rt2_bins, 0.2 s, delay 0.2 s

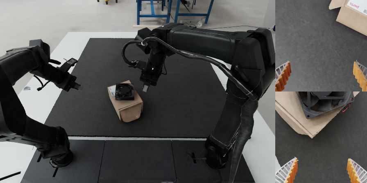R 263 -37 191, 15 18 -97, 95 -31 9, 59. L 275 283 177, 44 -34 -83, -59 -81 2, 70. Camera -214 -10 626, 70 2 -71, 2 -100 -1

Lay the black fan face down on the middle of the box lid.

0 128 128 128 128 128 128 88 128 128 128 128 128 128 58
